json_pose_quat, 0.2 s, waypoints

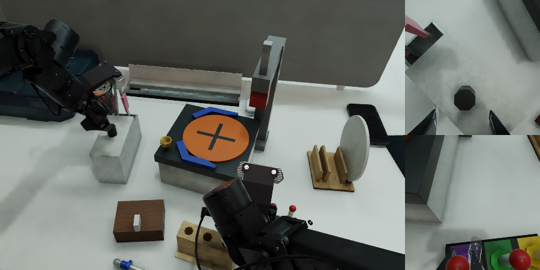R 324 -97 78, 76 -3 -64, -4 -100 0, 9. L 433 248 147, 34 -26 -91, -62 -79 0, 42. Camera -26 -71 606, 70 15 -70, 20 -98 0
{"right": {"position": [0.324, -0.097, 0.078], "rotation": [0.007, 0.906, -0.019, 0.422], "gripper": 0.009}, "left": {"position": [0.433, 0.248, 0.147], "rotation": [0.069, 0.923, -0.318, 0.205], "gripper": 0.042}}

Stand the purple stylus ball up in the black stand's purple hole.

{"right": {"position": [0.324, -0.097, 0.066], "rotation": [0.006, 0.906, -0.017, 0.422], "gripper": 0.000}, "left": {"position": [0.433, 0.247, 0.148], "rotation": [0.069, 0.923, -0.317, 0.204], "gripper": 0.043}}
